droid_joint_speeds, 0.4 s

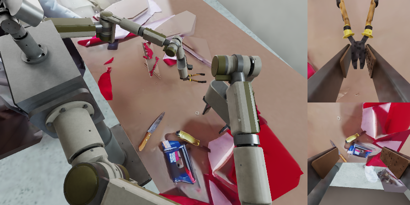R joints 19 37 -108 -74 -101 -124, 423 -368 357, -2 0 -100, 0 -100 0, 84. L joints 17 95 -50 -69 66 -26, 629 13 73, 23 -16 -96, -54 -84 1, 25. Camera 78 -486 983, 27 42 -86, 84 -54 0

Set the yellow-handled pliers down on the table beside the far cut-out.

[0.00, 0.00, 0.00, 0.00, 0.00, 0.00, 0.00, 0.06, 0.21, 0.59, 0.18, -0.08, -0.59, 1.00]
